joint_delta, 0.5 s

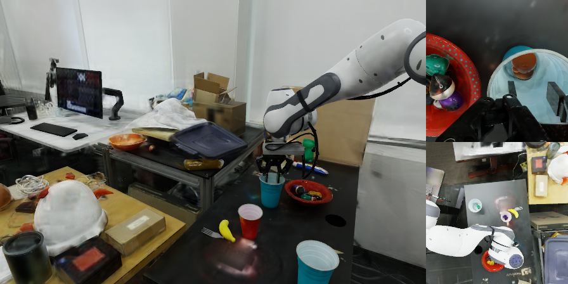R joints -11 74 1 -57 -3 132 33, 744 -134 109, 0 -1 -100, 68 73 -1, 39. Camera 240 606 588, 71 -61 -35, -65 -76 1

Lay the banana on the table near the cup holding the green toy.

R549367527393432459409499
